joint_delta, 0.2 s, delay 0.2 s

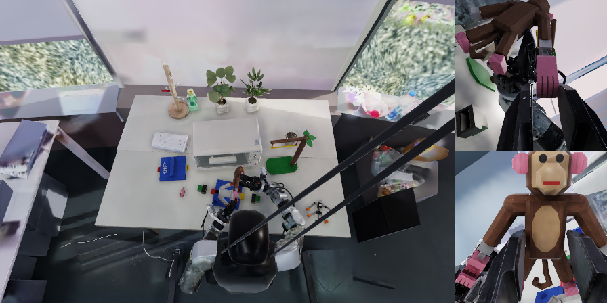R joints -52 -27 46 38 81 0 69, 313 26 131, 10 93 36, 87 9 -48, 32. L joints 18 19 -18 -33 -75 5 -21, 221 41 129, 79 -55 26, -42 -18 89, 16. Camera -84 47 1137, 47 3 -88, 5 -100 -1

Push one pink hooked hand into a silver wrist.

R499500502502500499503468 L459498508504481510530484
